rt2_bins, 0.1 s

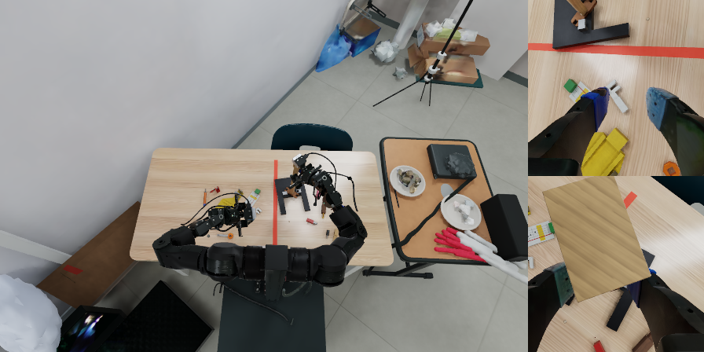R 422 -82 229, 53 41 -74, 63 -77 2, 38. L 252 95 173, 35 -63 -70, -93 -16 -32, 30. Camera -160 24 1328, 46 2 -89, 4 -100 0

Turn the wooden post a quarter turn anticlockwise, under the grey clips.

0 129 128 129 129 127 115 151 128 128 128 128 128 128 171
